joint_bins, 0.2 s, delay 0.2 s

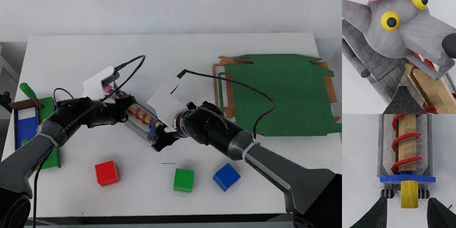R joints 45 103 -74 5 38 -11, 301 25 118, 30 39 -87, 79 -62 0, 36. L joints -18 95 -57 -24 30 -22, 359 142 79, 36 -29 -89, 31 -86 40, 0. Camera 4 -3 850, 42 1 -91, 0 -100 -1

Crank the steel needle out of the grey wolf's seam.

128 131 128 128 125 128 98 128 128 128 128 129 128 0
